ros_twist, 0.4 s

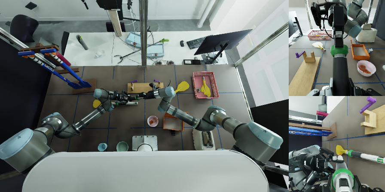R 471 49 283, 2 86 -51, -1 -51 -86, 50. L 470 130 241, -2 -85 -52, -100 2 1, 37. Camera 152 -4 1276, 32 0 -95, -2 -100 -1

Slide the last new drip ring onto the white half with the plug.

right_twist: {linear: {x: -0.003, y: -0.079, z: 0.044}, angular: {x: -0.02, y: -0.01, z: 0.02}}
right_gripper: {position: 0.070}
left_twist: {linear: {x: 0.000, y: 0.000, z: 0.000}, angular: {x: 0.00, y: 0.00, z: 0.00}}
left_gripper: {position: 0.000}
